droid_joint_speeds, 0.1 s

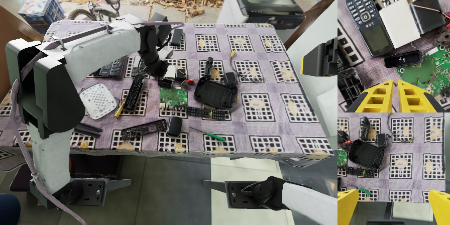R joints -14 77 97 -83 -6 -12, 275 -358 308, 46 0 -89, 0 -100 0, 94. L joints -32 132 116 -59 0 -4, 435 41 80, 23 -14 -96, -47 -88 1, 5. Camera 54 -5 542, 42 0 -91, 2 -100 0

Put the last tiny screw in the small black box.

[0.00, 0.00, 0.00, 0.00, 0.00, 0.00, 0.00, -0.05, 0.02, -0.03, 0.09, -0.06, -0.15, 1.00]
